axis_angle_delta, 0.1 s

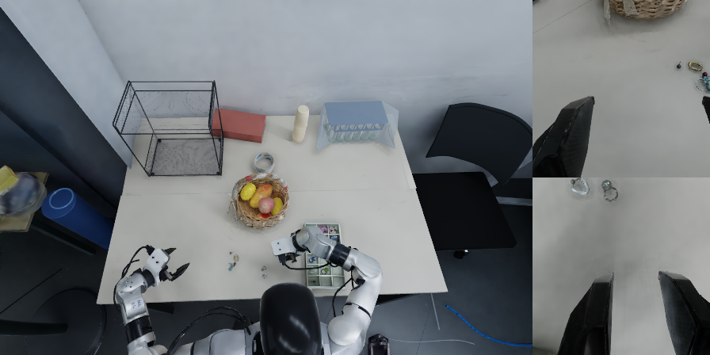R 264 -26 52, -11 46 -88, 98 20 -1, 26. L 249 304 144, 61 -61 -50, -70 -71 1, 63. Camera 23 56 1056, 48 -3 -88, -4 -100 1

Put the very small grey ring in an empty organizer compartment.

right position: -1.0 1.9 0.0; rotation: 0.26 0.08 0.96 3.7; gripper: 2.7
left position: 0.0 0.0 0.0; rotation: -0.91 -0.41 0.00 0.1; gripper: 6.4
